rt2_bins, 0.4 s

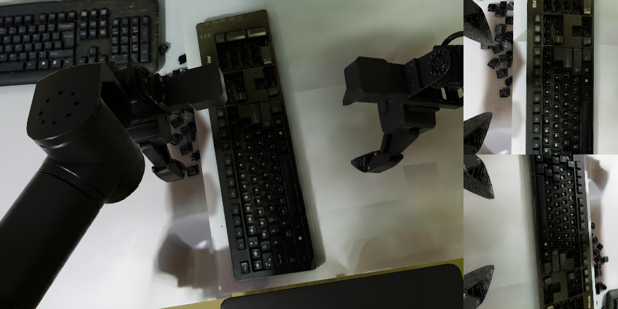R 400 8 67, 3 45 -89, 100 -8 0, 92. L 435 272 66, 0 -21 -98, -100 0 0, 92. Camera 180 175 865, 26 2 -96, -15 -99 -7

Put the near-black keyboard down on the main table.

1 128 128 128 128 128 128 0 128 128 128 128 128 128 0
